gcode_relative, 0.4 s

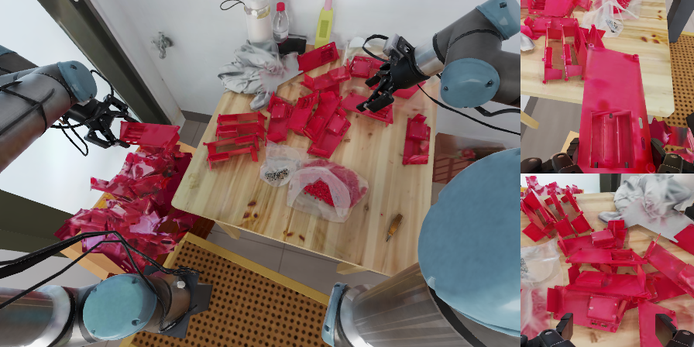R 594 -182 345, 14 50 -86, 96 -27 0, 87. L 418 463 328, 0 -53 -85, -100 1 0, 74. Camera 81 -12 921, 39 13 -91, 14 -99 -8

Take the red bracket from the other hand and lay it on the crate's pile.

T1 G91 G1 X31.1 Y-47.7 Z-45.5 A0.2 B0.2 C-1.1 S87.3
T2 G91 G1 X-3.4 Y64.8 Z-49.7 A0.1 B0.0 C0.4 S50.2
